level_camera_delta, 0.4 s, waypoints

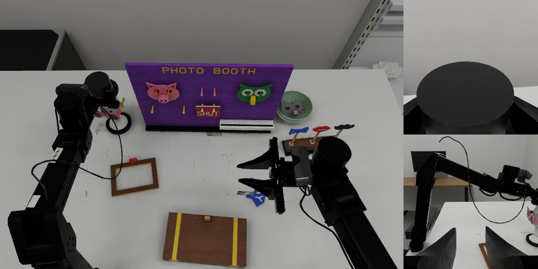R 82 587 232, -100 0 3, 3 0 100, 29. L -328 676 556, 8 20 98, 100 -1 -8, 73. Camera 908, -1 87 49, 100 1 0

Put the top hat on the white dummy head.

R500500500500500500501 L500520501500500500459
